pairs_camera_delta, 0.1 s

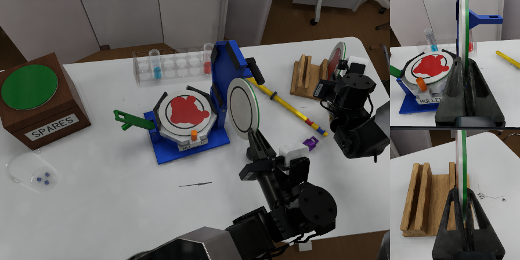R 368 -139 764, 24 -66 71, 97 23 -12, 6. L 118 10 575, -30 -85 44, 94 -19 28, 6. Camera 721, 0 -45 -89

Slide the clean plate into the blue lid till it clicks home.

R: position x=+0 y=+0 z=+0 grip=-6 | L: position x=-3 y=-6 z=+4 rotation rx=-0.1 ry=-0.6 rz=-0.6 grip=-6
